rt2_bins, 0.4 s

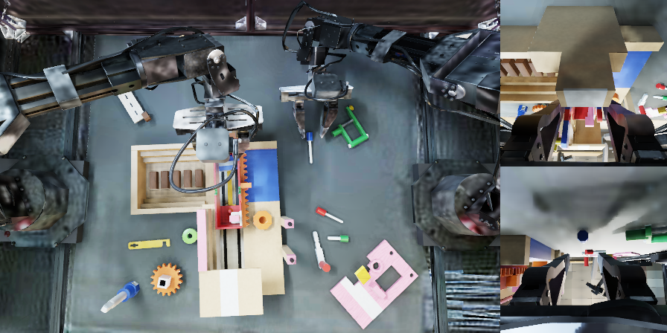R 165 -142 45, -87 -4 -50, 4 -100 1, 36. L 93 51 122, -56 -3 -83, 6 -100 0, 44. Camera 0 1 699, 12 0 -99, 1 -100 0

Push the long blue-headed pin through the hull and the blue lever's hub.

0 128 128 128 128 128 128 106 128 128 128 128 128 128 92
